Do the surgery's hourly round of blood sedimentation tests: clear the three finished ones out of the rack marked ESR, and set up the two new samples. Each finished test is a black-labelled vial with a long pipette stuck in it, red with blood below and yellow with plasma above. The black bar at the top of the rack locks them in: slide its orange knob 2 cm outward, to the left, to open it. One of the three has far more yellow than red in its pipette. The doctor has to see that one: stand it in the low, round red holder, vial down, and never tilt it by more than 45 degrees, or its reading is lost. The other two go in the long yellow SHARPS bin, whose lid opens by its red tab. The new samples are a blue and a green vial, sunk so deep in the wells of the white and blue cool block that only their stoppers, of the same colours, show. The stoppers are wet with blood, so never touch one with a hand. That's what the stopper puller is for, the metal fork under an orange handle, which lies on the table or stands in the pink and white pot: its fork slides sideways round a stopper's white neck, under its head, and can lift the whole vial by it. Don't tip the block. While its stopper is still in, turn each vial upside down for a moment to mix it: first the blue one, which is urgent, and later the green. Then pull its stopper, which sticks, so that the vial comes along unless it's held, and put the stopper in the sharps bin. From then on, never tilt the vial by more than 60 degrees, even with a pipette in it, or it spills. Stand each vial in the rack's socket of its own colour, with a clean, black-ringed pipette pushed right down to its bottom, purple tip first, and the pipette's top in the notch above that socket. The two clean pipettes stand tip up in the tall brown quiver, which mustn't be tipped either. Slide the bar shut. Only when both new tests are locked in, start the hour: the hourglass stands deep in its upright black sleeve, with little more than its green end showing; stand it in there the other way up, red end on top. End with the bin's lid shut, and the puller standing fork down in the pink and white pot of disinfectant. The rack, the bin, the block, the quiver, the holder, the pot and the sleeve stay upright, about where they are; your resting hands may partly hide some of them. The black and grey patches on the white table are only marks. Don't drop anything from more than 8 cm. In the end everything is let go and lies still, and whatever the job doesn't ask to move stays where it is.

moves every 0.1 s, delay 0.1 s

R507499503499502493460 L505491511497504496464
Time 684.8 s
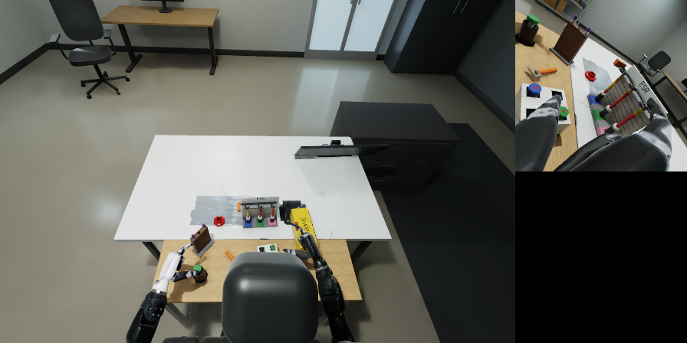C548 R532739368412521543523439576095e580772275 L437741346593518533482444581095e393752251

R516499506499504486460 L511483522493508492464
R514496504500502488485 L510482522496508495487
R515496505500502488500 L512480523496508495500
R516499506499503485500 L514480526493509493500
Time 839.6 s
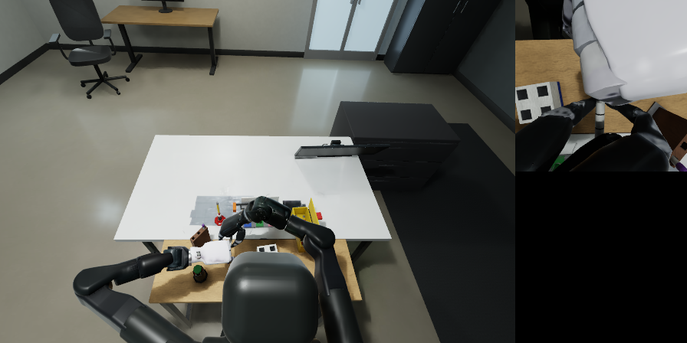C548 R473735356500594466400501502009e552698345 L471734341535594499594465499027e379693308

R499500498 L500500500500500500505
R499500498
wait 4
L494486501
L488472502499499499500
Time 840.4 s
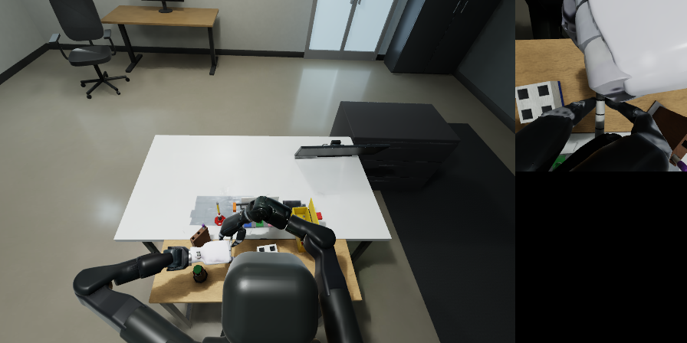C548 R473735356500594466400501503008e552698345 L470733341535594497594465499029e379692307

L489474504
L489473510499494497500
L488470512494491495500
L487473513496491496500
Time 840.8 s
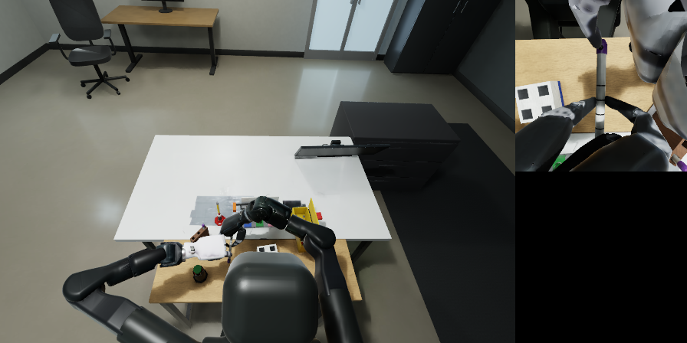C548 R473735356500594466400501503008e552698345 L466723343539592494592461508029e377686303

R502503508507501499500 L486473516496490495500
R505505516514503498500 L486471516492488493500e498484489
R504502512511503499500 L489478513495491495500e499486492
R506502514512503499500 L488481514495491495500
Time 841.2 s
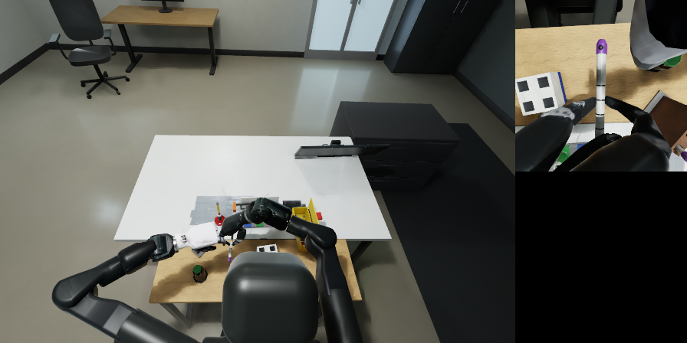C548 R474737360501597477400503506008e554697345 L462713349547588493587456523029e376682299

R506504519517503499500 L487479516492488492500
R508504520519503498500 L484482519490486491500
R508504519518503498500 L484486518490487491500
R508505519518503499500 L483493519489487491500
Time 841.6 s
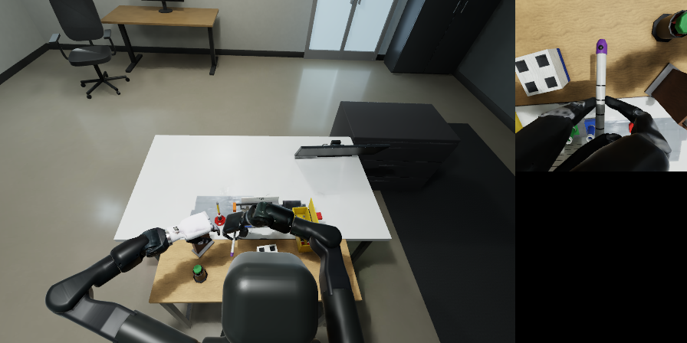C548 R477740368504600501401504512008e558696345 L457707354559580488576451543029e375679297

R508506519518502499500 L484496518489487491500
R509507518518502499500 L484501517488487490500
R509508518518501499500 L485504516488488490500
R508509517517500499500 L485508517487488490500
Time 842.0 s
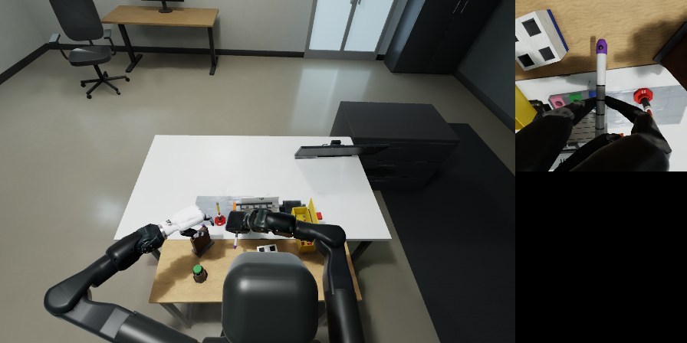C548 R479741376507596529401503515008e561696345 L452705361571569486560451563029e375680296

R508509518517500499500 L486511516487488490500
R508509517518499499500 L486515516487489489500
R508510516517499499500 L487518515487490489500e499516504
R508511516517498499500e508518498 L487522515487490488500e499519504
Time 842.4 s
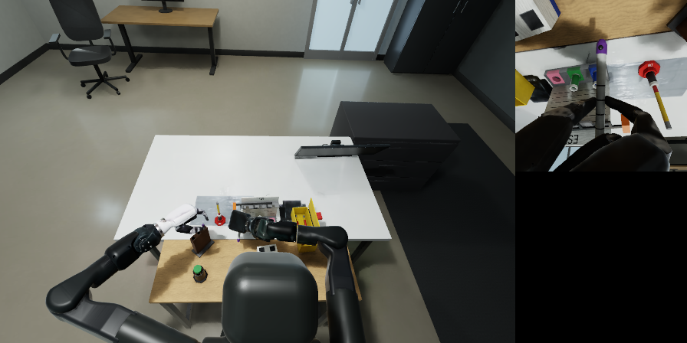C548 R482744384509585553401501515008e564699344 L447709368582555487542456579029e375682296

R508511517517498499500e508521497 L488525514487490488500
R508513516516497499500 L492519509491493493500
R508513516516497498500 L497509503496497498500
R509512517516497498500
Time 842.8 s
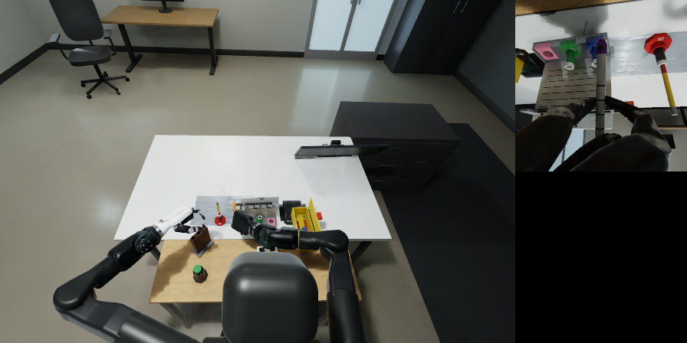C548 R485747392508567573401500511008e567705343 L443716371588546488531463588029e374687298

R508512517516497499500e509525494
R507509511509498499500e507523494
R507513508506499499500 Le499507499
R504509510510497499500 Le499508499
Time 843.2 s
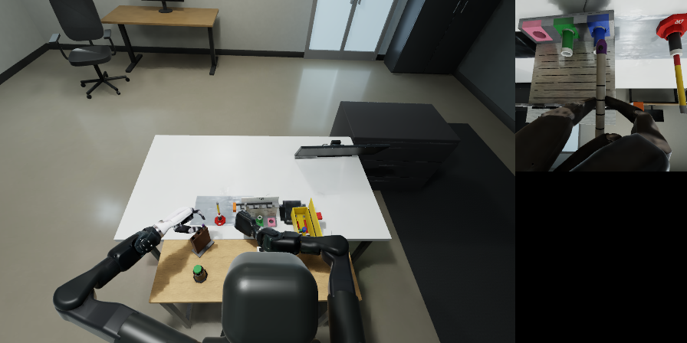C548 R487750397506553584400501507008e569712342 L443715372588545489530463588029e374687297

R504508510510497500500
R503506505505499500500e504517495
R504507504504499499500e504518494
R503505506505499500500
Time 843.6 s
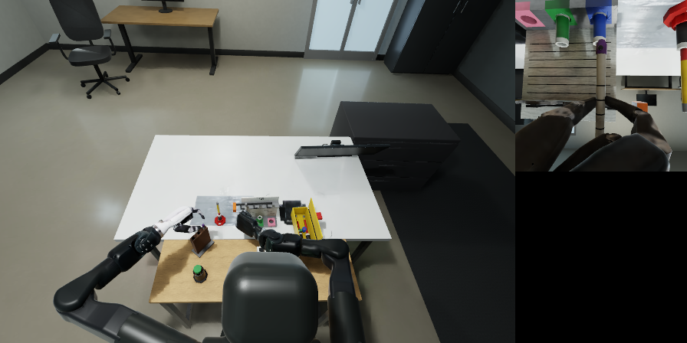C548 R488750401504542590400501504008e570716340 L443716372589545489530463588029e374688297

R503507506506498499500
R502506506506498499500
R502505506506498500500e502515494
R502504505504499500500e502515494 Le499507499
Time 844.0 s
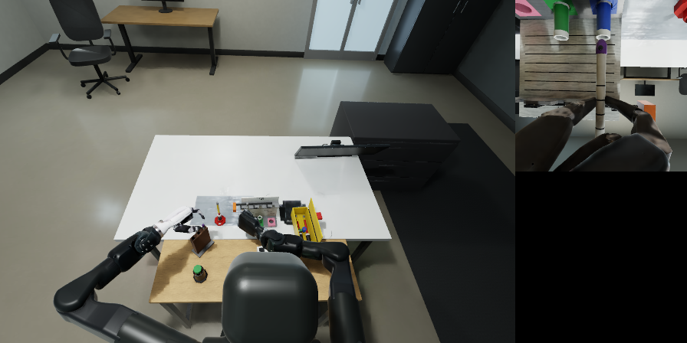C548 R490751404502533594400502502008e571720339 L443716372589545489530463588030e374689297

R501505501 Le499507499
R499503499
R498500499
R498500499
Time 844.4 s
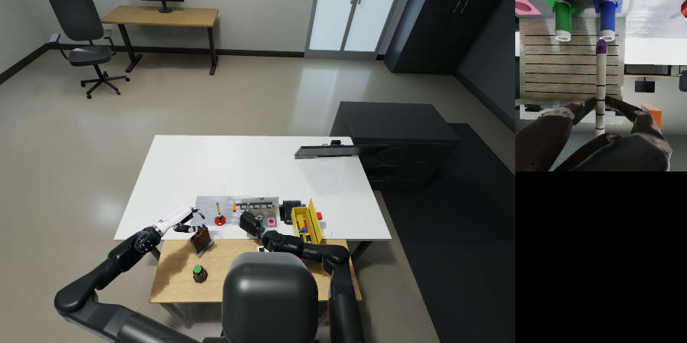C548 R491752404503533594400502503008e571722338 L443715372589545489529463588030e374690297

R498499499
hold
hold
hold
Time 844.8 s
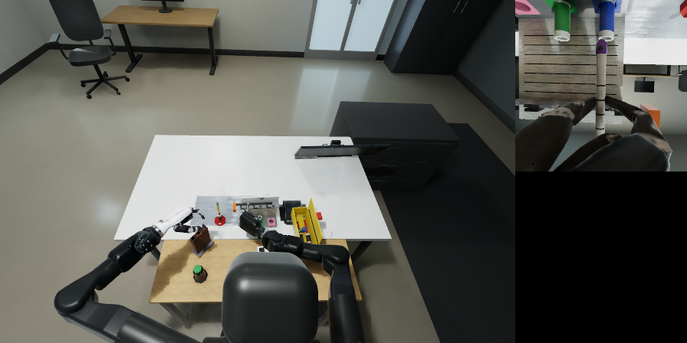C548 R490752404503533594400502502008e571723338 L443716372589545489530463588030e374690297

R497502508
R495504517
R496503521
R497501521
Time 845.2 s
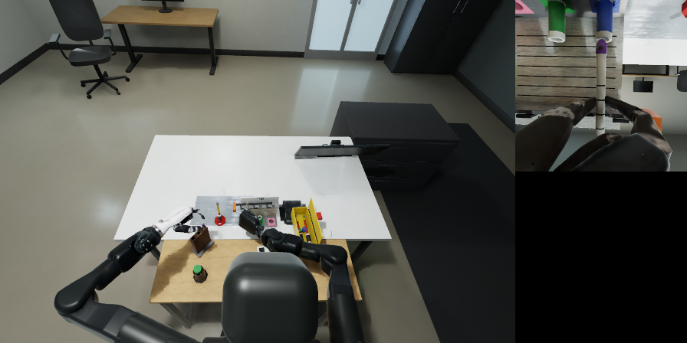C548 R489754409502533594400502501008e569723338 L443716372589545489530463588030e374690297

R497498513
R499498505
R500504500
R501509500
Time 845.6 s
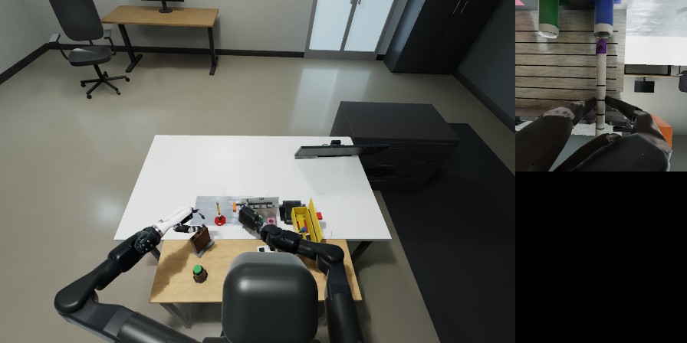C548 R489754412503533594400502502009e566723339 L443716372589545489530463588030e374690297

R500511499
R501511500e498513495
R500513499e498515494
R501516499
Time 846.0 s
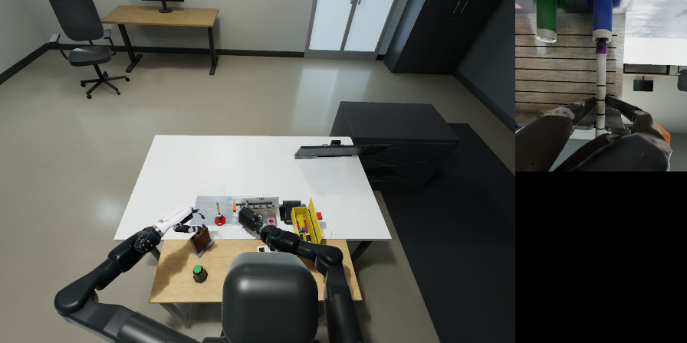C548 R489756413502532595400502502009e565726338 L443716372589545489530463588030e374690297

R500519498
R501519499
R501521499
R501520499
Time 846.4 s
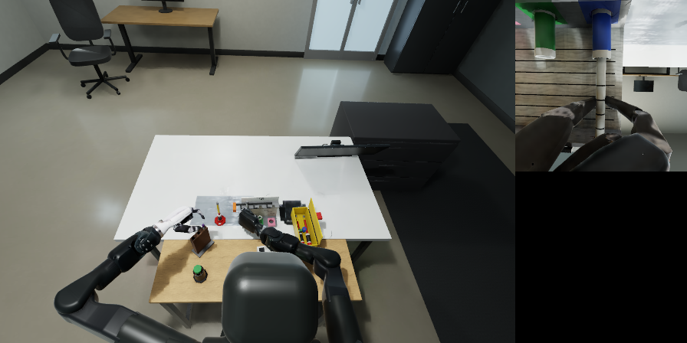C548 R489760413501531595400500501009e564729336 L443716372589545489530463588030e374690297

R501520498497501499500
R502521496497501498500e497515492
R501515497e497514493
R501514497
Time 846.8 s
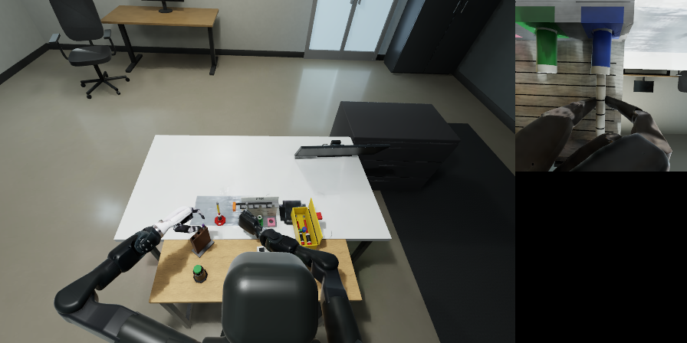C548 R489765413502532595400502502009e562733335 L443716372589545489530463588030e374690297

R501513498
R501512499
R501512499
R501509498
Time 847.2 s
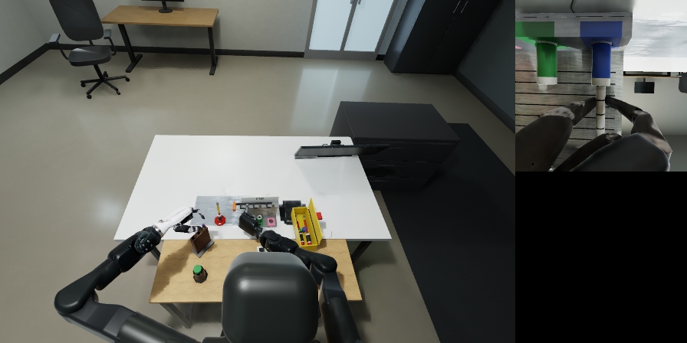C548 R489768413502532595400501502009e562735333 L443716372589545489530463588030e374690297

R501506498
R501504499
R501504499
R501504499
R500504498
R501503499
R501503499
R501503499
R501502499
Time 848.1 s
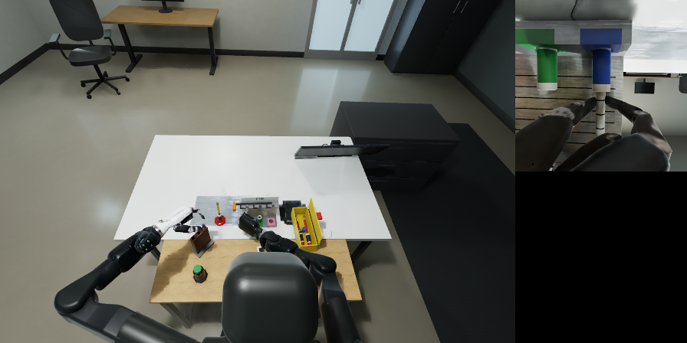C548 R489769413503533595400501502009e561735333 L443716372589545489530463588030e374690297

hold
hold
hold
R500501500500500500526 L494506508495497494500
R500501500500500500526 L488512515490494489500
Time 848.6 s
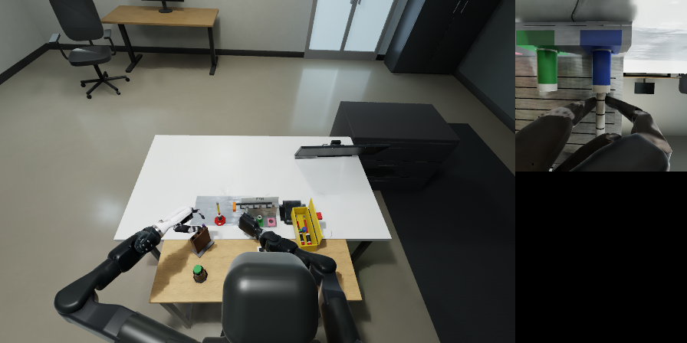C548 R489770413503533594400502502013e561736333 L443716373590543489528464589030e374692297

R500500500500500500513 L485521517488492487500
R500496502500500501505 L487527515488492487500
R502490489 L489534512487492487500
R504487475500501500500 L490537511487492487500e504533503
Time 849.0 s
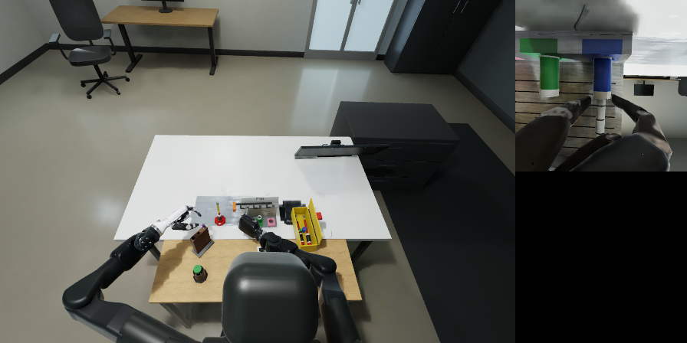C548 R488770410502534594400502502024e563736332 L437724380597525494512477597030e375697300

R503489479e517506495 L494527506492495491500e502528500
R516489486496502501508e523503495 L494527505492494491500
R528485487491506503508 L493531507491493490500
R527483491493505502505 L493528507492494492500
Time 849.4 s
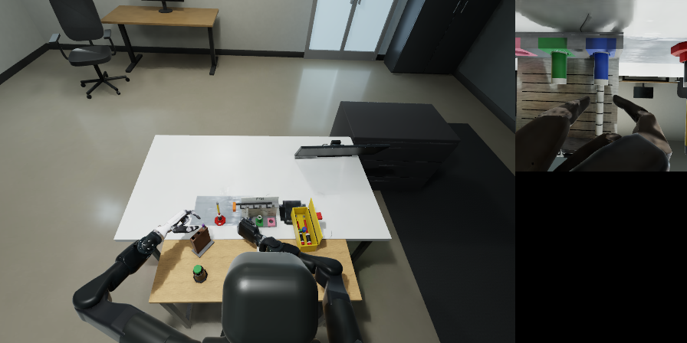C548 R491766401504540591400501504029e570736331 L434735383599513500501488599030e377707301

R528481493494504502500 L496527505493495492500e506528499
R532481491491505502500 L495526506493494491500e507531497
R536477492491507502500 L494531506492493490500
R526483497496505501500 L496523502494496493500
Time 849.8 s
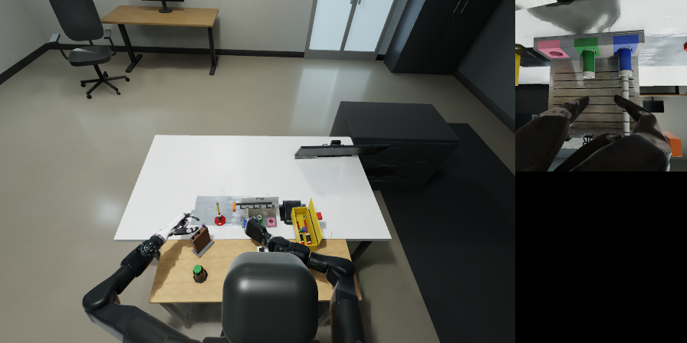C548 R500761397507551586400499509029e578734330 L433743385600504506494496600030e378715301

R524483496495504501500 L499510500497498497500
R529483492491505502500
R535478492491506502500 L500497501e501509496
R526482498496505501500 L499498501e502510496
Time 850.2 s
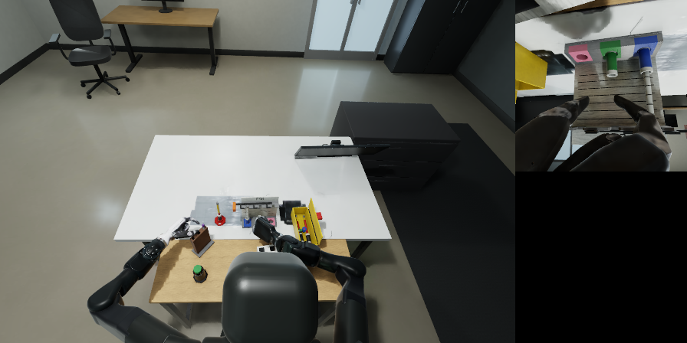C548 R511756392511563577401497516029e587730329 L432748386600501509491501600030e380719301

R525483497496505501500
R529482492492506502500 L501502499
R531479491492505502500e525475498
R526482498496505501500e520477499
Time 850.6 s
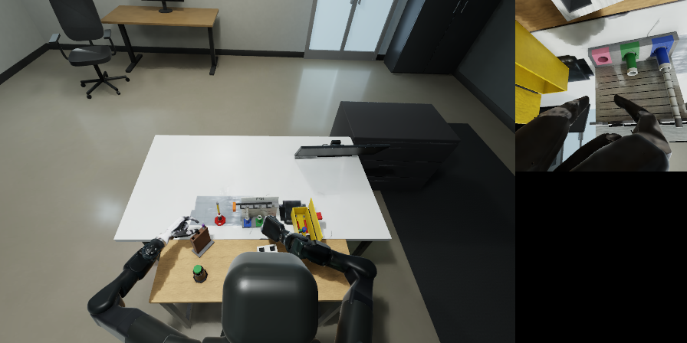C548 R519751387513572569403496522029e594725328 L432748386600500510490501600030e380721300

R523483500497505500500 Le502509497
R520487497496504500500 Le502510497
R516487497497503500500
R516488499497503500500
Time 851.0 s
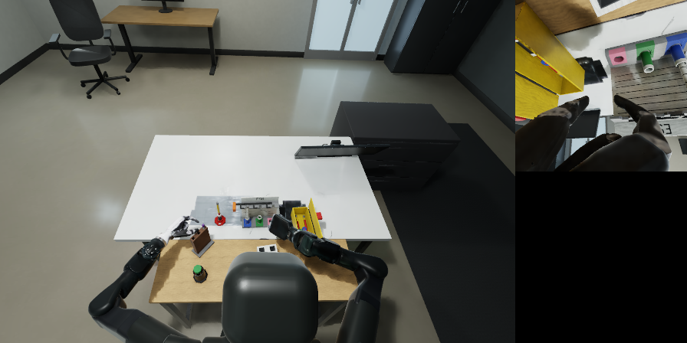C548 R526747385516576563404498527029e600719327 L432748386600499510490501600030e380722299

R513490499498502501500
R511491500499502501500
R510493500499502500500
R509494499498502500500
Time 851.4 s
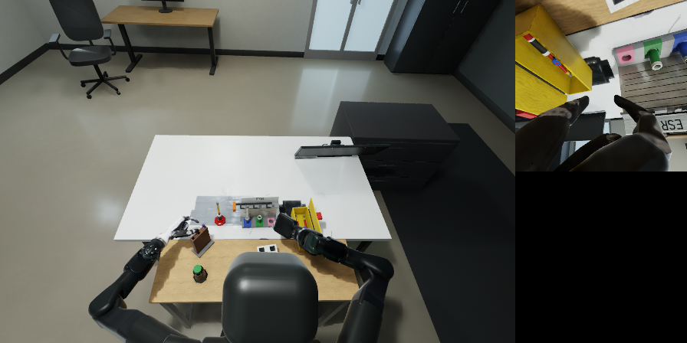C548 R530745384517578560404498529029e603717326 L432748386600500510490501600030e380723299

R508493499 Le502508498
R508492500499502500500 Le502508497
R506494500
R503495501
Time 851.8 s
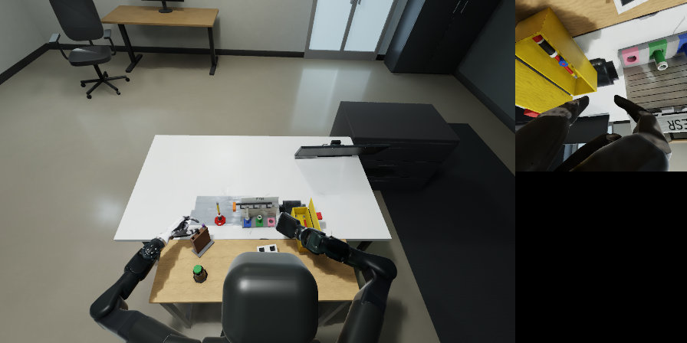C548 R532744383517579558405498531029e604715325 L432748386600499510490501600030e381725298

R502497501
R501497501
R501497501
R501498501
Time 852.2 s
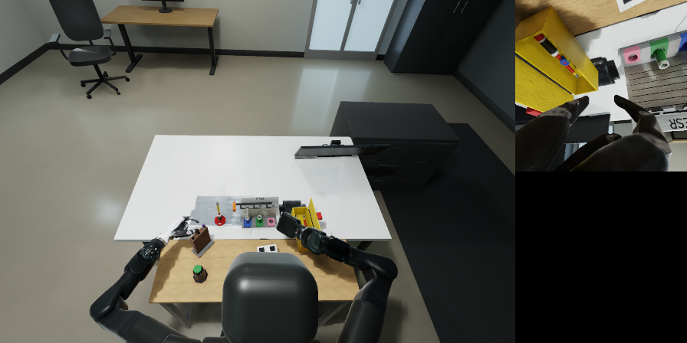C548 R532744383518579558405498531029e604715325 L432748386600500510490501600030e381725298

hold
hold
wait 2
R486495497496499501500 L505500500
R472490493492498501500 L511500501501501500500
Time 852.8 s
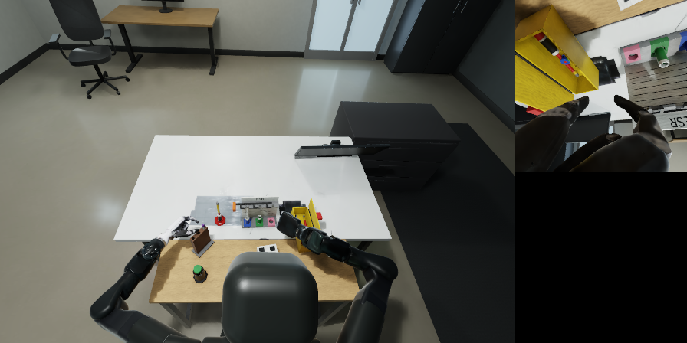C548 R532744383518581556405499531029e603714326 L432748386600500509491501600030e381725298

R462484494493497502500 L514500502
R469486496496497502500 L509499502
R469487495495497502500 L509499502
R466488492492497501500 L511499502
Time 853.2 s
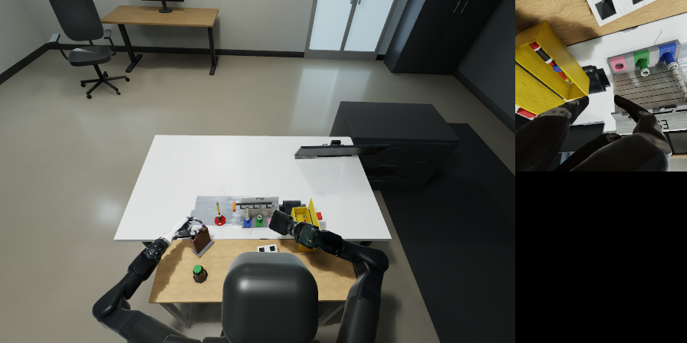C548 R522740380515587548404501529029e595711332 L436748386600500509491501600030e382726299

R459485491492496502500 L514499502
R469487495496497502500 L510499501
R470488494495497501500 L504499501
R467490491491497501500e472482513
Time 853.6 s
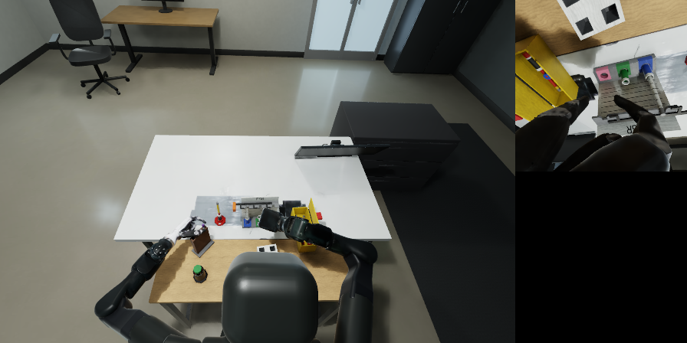C548 R511736378513591539404502527029e586707338 L440748386600499508492501600030e383727300

R461487490490496501500e468479514
R472488494495497501500
R471489493495497501500 L500499501500500501473
R467490489490496501500 L500500501500500501473
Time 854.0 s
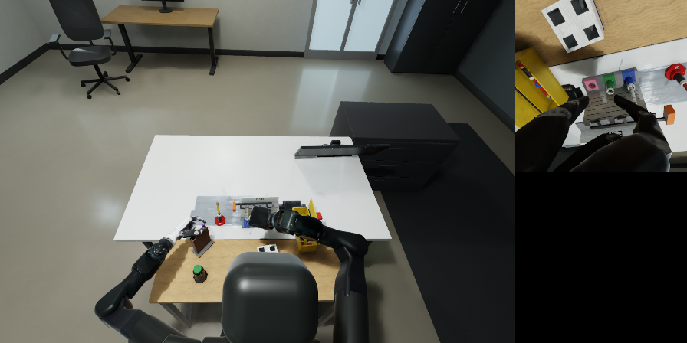C548 R500731375509595529403502523029e577701342 L440748386600500509491501600018e383727300

R462490488488495501500 L500499500500500500490
R459488486487494502500e465481507
R460489484485494503500e466480505
R471492490491496502500
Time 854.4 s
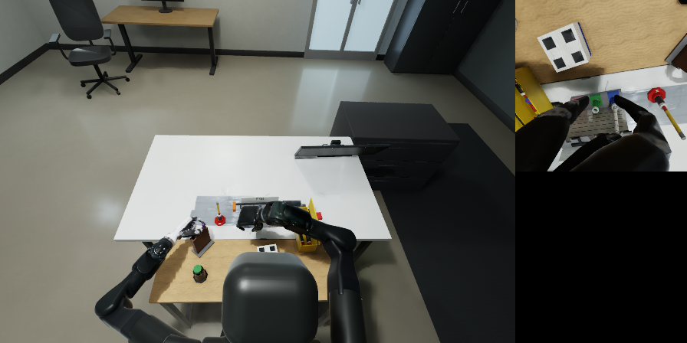C548 R487728370505600507401504517029e567697344 L440748386600500508492501600010e383727300

R474495489490496501500 L499494500500500500506
R473497484484495502500 L498487500
R475500482482495502500 L498475500
R478503481482494502500e475498499 L499467500
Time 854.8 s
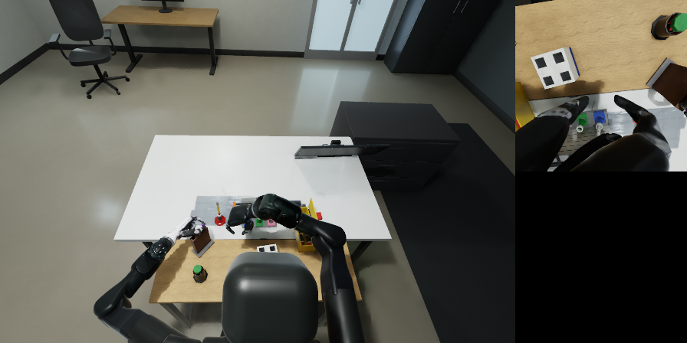C548 R479727365502599488401503511029e557695345 L440745386600500508492502600010e382724300

R483506481481494502500e478501499 L499461501
R487509484482495501500 L499460502
R492507490489497501500 L499460501
R495506495496499500500 L499460501
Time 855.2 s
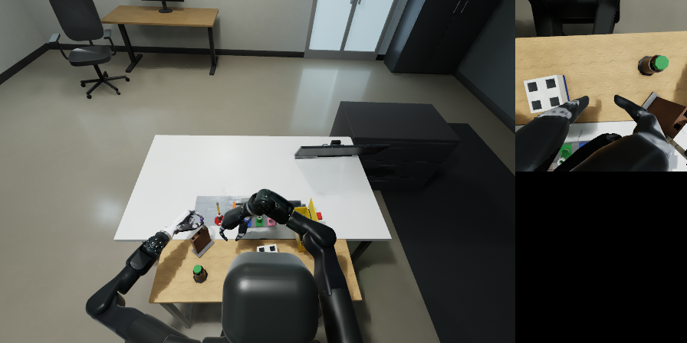C548 R474727359499594467400501503029e551696345 L440732386600500508492502600010e379717301

R498503498 L499461501
R499503498e501495500 L499461501
R498502498e501494500 L499460500
R499502501 L500458500
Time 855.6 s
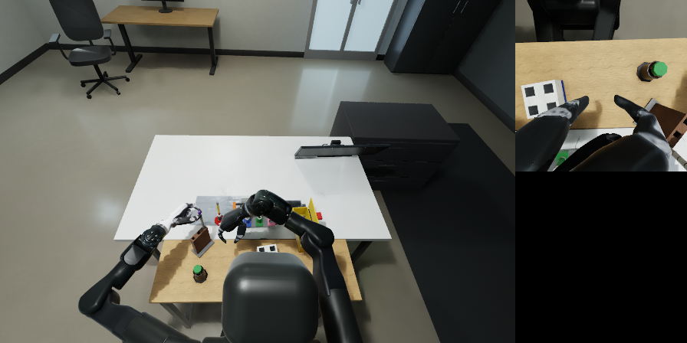C548 R474729358501594465400502503029e550696345 L439718386600500509491502600010e377710301

R498499500 L500465499e496473500
L500473497503501501500e496474498
L498485494504501504500
L498492492505502504500
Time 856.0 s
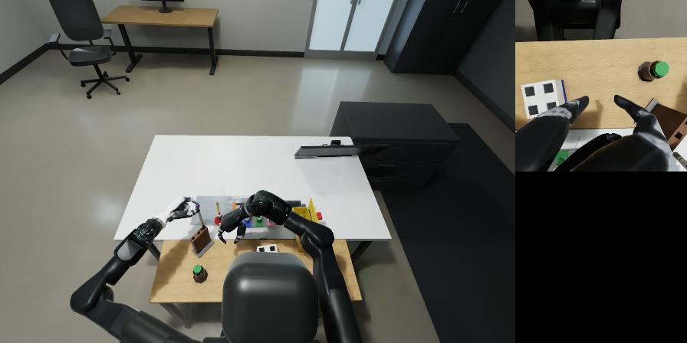C548 R473729358500594465400501503029e550696345 L439708385600502508492500600010e376702300

L497501482507505508500
L495508473509507512500e491485478
L492513468510507514500e490484473
L491514468510506515500
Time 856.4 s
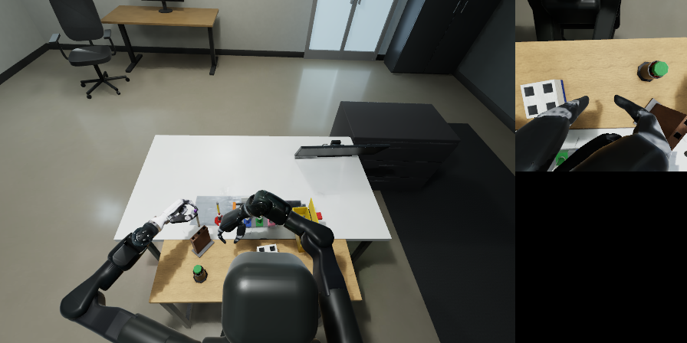C548 R473729358500594465400501503029e549695345 L439709378599513502500487599010e374698296

L493512470510506513500
Re502495500 L495513471510507513500
Re502495500 L497513473510508513500
R502500502 L499513474510509513500
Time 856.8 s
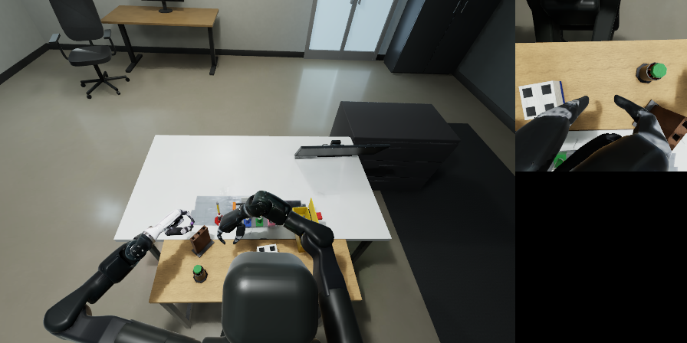C548 R473729357500594465400501502029e549695345 L436713366594534496515469594010e370693286

R501499502 L501513476510509512500
L503513477510509511500
L506512478510510511500
L507512479510510511500
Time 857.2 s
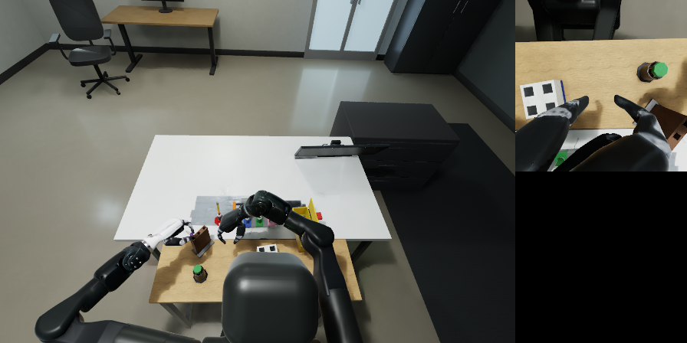C548 R473729358500594465400501502029e550694345 L437718357586551491534458584010e369691282

L509512481510511510500
L511512482510511510500e499508497
L513511484510512510500e499510499
L515511484510512509500
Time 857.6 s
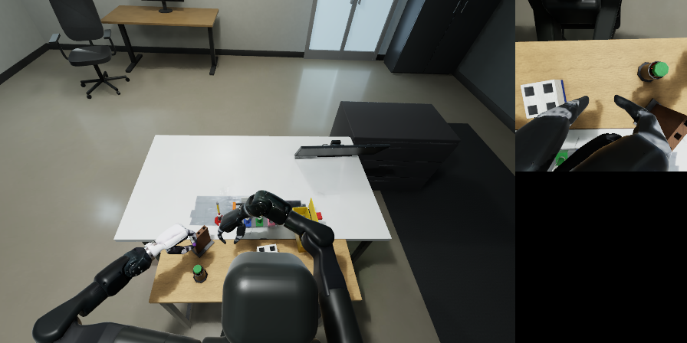C548 R473729358501594465400501502030e550694345 L441722351575565489552452571010e369692281

L517512486510512509500
L518510488511513509500
L520508489511513509500
L522508491510513508500
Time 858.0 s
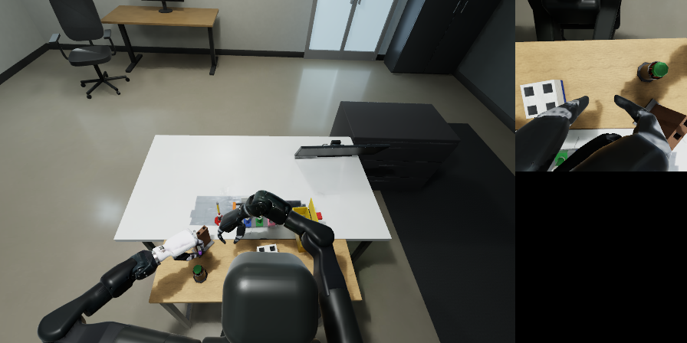C548 R473729358500594465400501502030e550694345 L447727346563577488570451553010e370696283

L524507493511513508500
L525507494511514508500
L526507494511514508500
L527507495511514508500
